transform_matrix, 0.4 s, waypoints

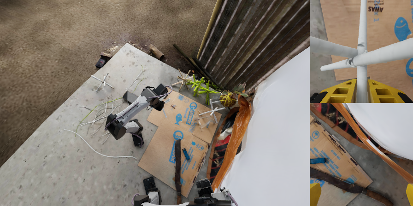R 277 -256 300, 46 2 -89, -1 -100 -2, 94. L 201 295 173, 26 3 -96, 63 -76 15, 11. Camera 59 -73 1137, 12 38 -92, 96 -29 0
right matrix: 0.888 -0.006 0.460 0.277 -0.016 -1.000 0.016 -0.256 0.460 -0.021 -0.888 0.300; gripper: 0.094
left matrix: 0.728 0.635 0.261 0.201 0.650 -0.759 0.034 0.295 0.219 0.145 -0.965 0.173; gripper: 0.011

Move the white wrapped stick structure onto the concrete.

right matrix: 0.887 -0.006 0.461 0.277 -0.016 -1.000 0.016 -0.256 0.461 -0.021 -0.887 0.301
left matrix: 0.613 0.742 0.272 0.205 0.755 -0.651 0.074 0.371 0.232 0.160 -0.959 0.182; gripper: 0.000
